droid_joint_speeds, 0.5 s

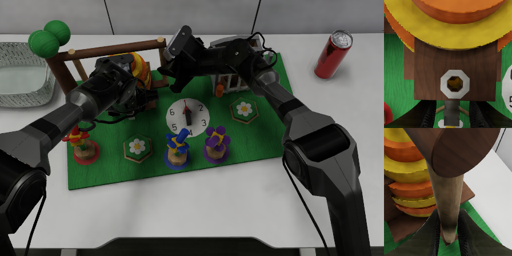R joints 25 139 -115 56 42 -79, 499 65 131, 28 76 -58, 94 -35 -1, 15. L joints -26 112 -81 13 50 -44, 403 146 107, 26 4 -97, 19 -98 1, 29. Camera -1 -8 889, 41 1 -91, 2 -100 0

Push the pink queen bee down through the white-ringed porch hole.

[0.00, 0.00, 0.00, 0.00, 0.00, -0.01, 1.00, 0.11, -0.63, 0.23, -0.20, 0.28, 0.43, 0.70]
